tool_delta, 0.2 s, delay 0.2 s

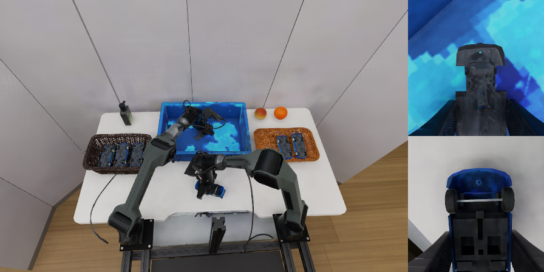R 22 963 360, 12 99 -6, 40 1 92, 49. L 2 1001 695, 21 95 24, 75 -1 -66, 44. Camera 1018, 0 84 55, 100 0 0

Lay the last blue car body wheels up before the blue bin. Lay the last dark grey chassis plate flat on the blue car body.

R524492520498500495490 L502502488500501502490
